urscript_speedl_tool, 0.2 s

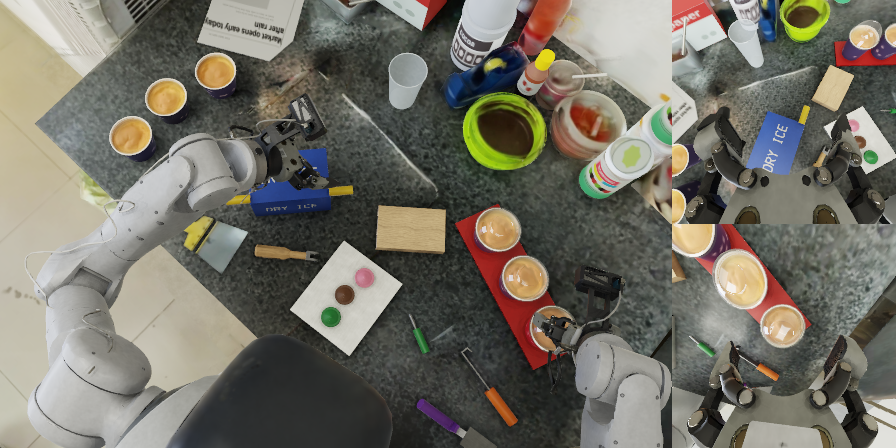R 416 1032 91, 11 92 37, 96 0 -28, 121. L -26 958 394, 71 59 39, 46 3 -89, 121. Camera 1174, 0 97 26, 100 0 0

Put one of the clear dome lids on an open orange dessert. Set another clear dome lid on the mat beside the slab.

speedl(in_tool([0.002, -0.011, 0.011, 0.01, -0.02, -0.03]), a=5) # right
rq_move(0) # right
speedl(in_tool([0.022, 0.048, 0.052, -0.13, -0.02, 0.07]), a=5) # left
rq_move(0) # left
